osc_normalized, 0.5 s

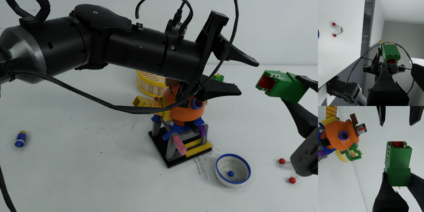R 299 -207 289, 93 36 -3, 13 -27 95, 36. L 302 -107 319, 5 -96 -29, 12 -28 95, 46. Camera 14 19 515, 74 -1 -67, 0 -100 1

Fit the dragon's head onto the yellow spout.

[0.001, 0.001, 0.000, -0.007, 0.000, 0.003, 0.51, 0.000, 0.000, 0.000, 0.000, 0.000, 0.000, 0.07]
